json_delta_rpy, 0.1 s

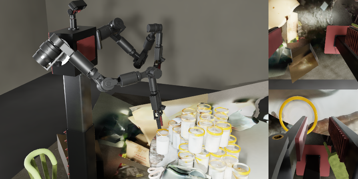R 533 -29 75, 19 1 -98, 1 -100 -1, 32. L 369 463 252, -2 -2 -100, 4 -100 2, 86. Camera 981 -1740 959, -32 88 -34, 94 34 0

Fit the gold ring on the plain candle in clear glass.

{"right": {"position": {"x": 0.5, "y": 1.1, "z": -0.7}, "grip": 0.36}}
